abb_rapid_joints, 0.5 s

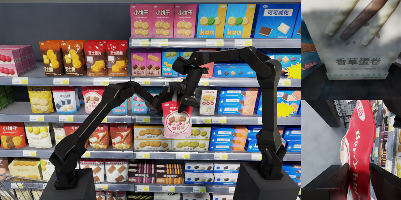R joints 42 102 89 -64 -15 -45, 251 -72 142, -2 33 -94, 100 -2 -2, 20. L joints -46 146 103 14 -24 -12, 506 -64 31, 85 -29 -44, -33 -94 -1, 73. Camera -554 105 538, 92 -5 -39, -6 -100 0
T_ROB_R: MoveAbsJ [42.4,102.4,88.6,-63.6,-15.1,-44.7], vmax, fine, tool0;
T_ROB_R: g_MoveTo 20.1;
T_ROB_L: MoveAbsJ [-46.3,145.7,103.2,13.9,-24.3,-11.8], vmax, fine, tool0;
T_ROB_L: g_MoveTo 72.9;

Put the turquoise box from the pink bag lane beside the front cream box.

T_ROB_R: g_MoveTo 12.5;
T_ROB_L: MoveAbsJ [-46.6,144.4,101.1,14.7,-24.5,-12.0], vmax, fine, tool0;
T_ROB_L: g_MoveTo 72.1;
